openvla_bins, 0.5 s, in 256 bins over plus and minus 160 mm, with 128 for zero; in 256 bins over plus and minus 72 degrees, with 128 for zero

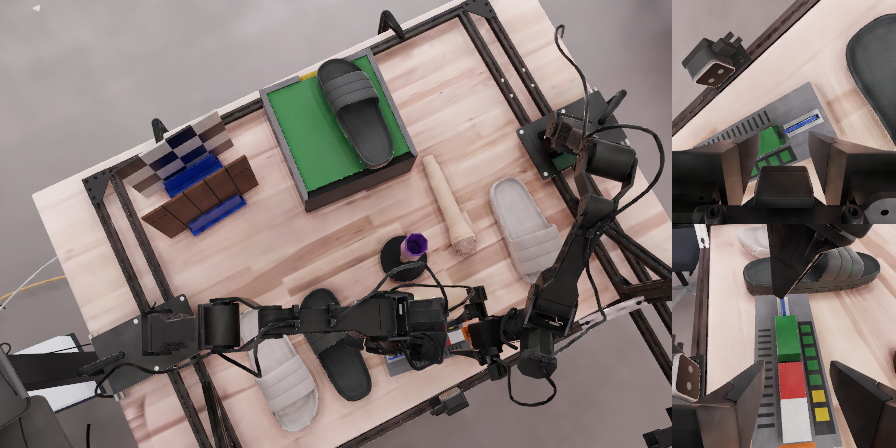R 227 225 1269, -79 29 54, -23 -96 17, 44. L 128 252 1268, 25 50 83, -93 -10 34, 40. Camera 1386, 1 -18 -98

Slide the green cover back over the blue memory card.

128 128 128 128 128 128 140 143 127 131 176 156 175 126
